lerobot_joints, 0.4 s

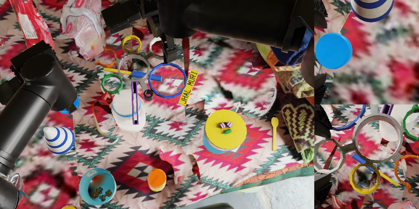R joints -95 -19 104 -72 -16 42 73, 560 -100 193, -1 -1 -100, 99 16 -1, 67. L joints -59 19 -66 -58 160 -59 72, 547 214 35, 0 1 -100, 91 42 0, 82. Camera 158 6 865, 34 -8 -94, -23 -97 0
{"right_j1.pos": -95.3, "right_j2.pos": -18.5, "right_j3.pos": 103.6, "right_j4.pos": -71.7, "right_j5.pos": -16.1, "right_j6.pos": 42.3, "right_j7.pos": 72.7, "right_grip.pos": 81, "left_j1.pos": -59.4, "left_j2.pos": 19.1, "left_j3.pos": -66.4, "left_j4.pos": -57.9, "left_j5.pos": 160.4, "left_j6.pos": -59.0, "left_j7.pos": 71.8, "left_grip.pos": 100}

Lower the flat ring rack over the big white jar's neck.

{"right_j1.pos": -94.6, "right_j2.pos": -19.0, "right_j3.pos": 101.8, "right_j4.pos": -75.5, "right_j5.pos": -12.8, "right_j6.pos": 41.6, "right_j7.pos": 74.2, "right_grip.pos": 31, "left_j1.pos": -59.4, "left_j2.pos": 19.1, "left_j3.pos": -66.4, "left_j4.pos": -57.9, "left_j5.pos": 160.4, "left_j6.pos": -59.0, "left_j7.pos": 71.8, "left_grip.pos": 100}
